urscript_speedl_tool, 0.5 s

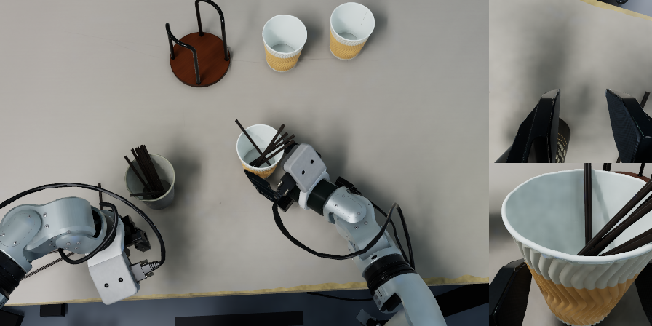R 29 900 314, -75 26 61, 63 0 78, 62. L -157 873 166, 28 96 -3, -91 26 -31, 32. Camera 939, 0 95 32, 100 0 0

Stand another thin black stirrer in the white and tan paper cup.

speedl(in_tool([0.000, 0.000, 0.000, 0.00, 0.00, 0.00]), a=5) # right
rq_move(70) # right
speedl(in_tool([-0.034, 0.047, 0.011, -0.26, -0.11, 0.15]), a=5) # left
rq_move(153) # left
